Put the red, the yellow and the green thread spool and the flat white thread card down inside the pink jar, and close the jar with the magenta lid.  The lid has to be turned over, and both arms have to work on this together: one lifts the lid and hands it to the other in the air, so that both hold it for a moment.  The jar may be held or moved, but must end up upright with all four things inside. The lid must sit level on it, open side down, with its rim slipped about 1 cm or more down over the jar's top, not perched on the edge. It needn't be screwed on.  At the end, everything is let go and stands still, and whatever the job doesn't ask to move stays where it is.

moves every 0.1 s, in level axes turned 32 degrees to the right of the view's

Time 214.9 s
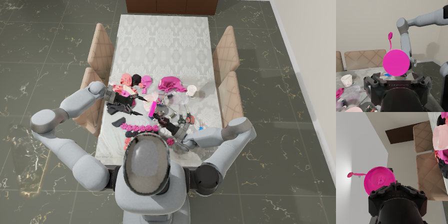C578 R496730273404471503471595490002e625688295 L490722271590528533534500406097e427665165

L516506505499500500505
L516506504
L516505503
L516505502
L514499501e500504501
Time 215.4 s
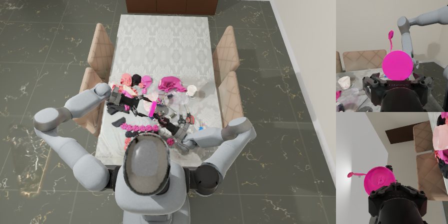C578 R496730273404471503471595490002e625688295 L498724275590529533534499406101e427666168

L512494501e500503499
L508488502
L507487501
L504491501
L501496500
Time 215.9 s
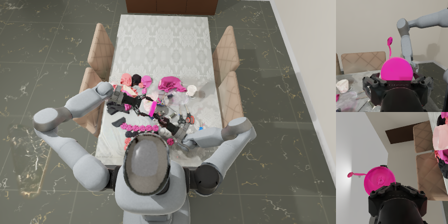C578 R496730273404471503471595490002e625688295 L502720275590529532534499406101e427666168

hold
hold
L500500499500500501460
L500500500500500501460
L500501500500500500460
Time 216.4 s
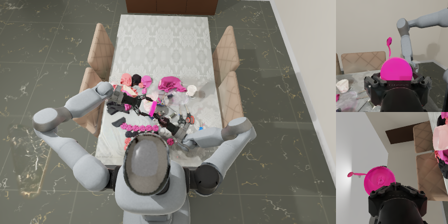C578 R496730274404471503471595490002e625688295 L502720275590529532534499406096e427665167

L500501500500500500460
L500501500500500500460
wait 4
R501500499500500500523
R501500499500500500523
R513501502500500500517
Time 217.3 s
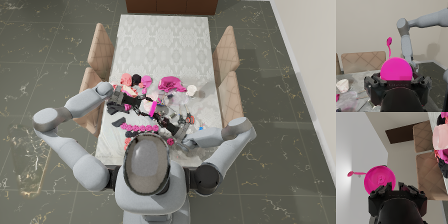C578 R497730273404471503471595490021e627687295 L502720275590529532534499406096e427665168

R525502504500500500505
R534498510 L487500500500500502490
R537492513 L475500499499500505490
R537489516 L462512513496500515490
R537488515 L456525526493501522490
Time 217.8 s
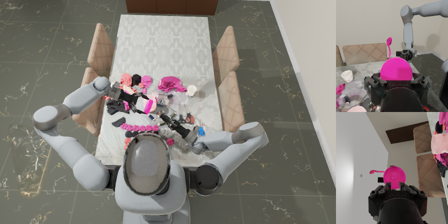C578 R514728277404471502471595490024e640681292 L491725277585544529532500405096e428662172

R530490513 L457529534493501525490e510489541
R523492511 L455532535493500526490e513491543
R512495506 L458530536493500525490
R504498503 L458531536492501526490
R501498501 L456532534492500527490
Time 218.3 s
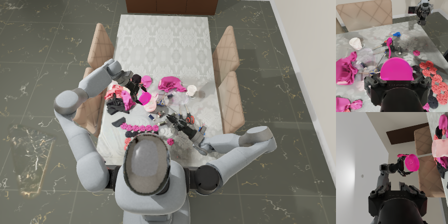C578 R521726280404471503471595490024e648677289 L470743294555582517529501404096e438657196

R501498501 L456532534493500527490
R501499501 L463533528494500523490
L471535522494500520490
L481531510496499511490
L494523504499499503490
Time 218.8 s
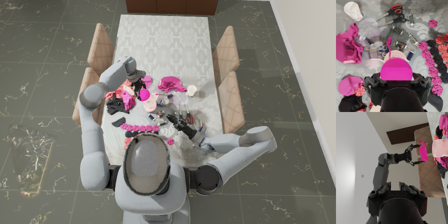C578 R521726280404471503471595490024e648677289 L457760305525596508527501404096e451658216

L494512499
L499504499
hold
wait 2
L509501502
L519503503
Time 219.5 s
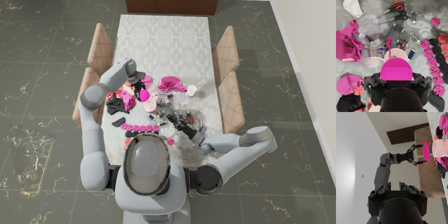C578 R521726280404471503471595490024e648677289 L458763305525597508528501404096e451660216

L521504503
L517503503
L512505503
L512507502
L513506502
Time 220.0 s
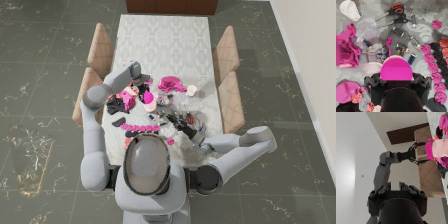C578 R521726280404471503471595490024e648677289 L465765307524597508528501404096e453660218

L514503503
L512505503500500501490
L510508502499500503490
L506509500498500506490
L503508499497500508490
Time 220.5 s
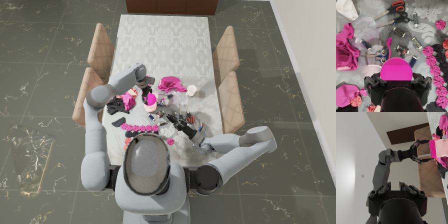C578 R521726280404471503471595490024e648677289 L469769308518598506528501404096e456661221

L501505499497501509490
L500504500497501510490
L498506499497500510490e508504507
L497508498498500510490e507507506
L502506498499500504490
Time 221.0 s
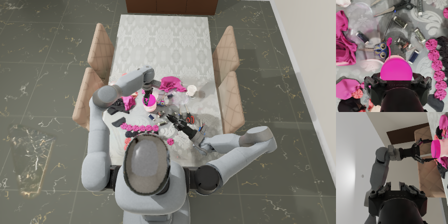C578 R521726280404471503471595490024e648677289 L467772308501600502527502404096e461661225

L504502499
hold
hold
L500500500500500500514
L501500500500500500507
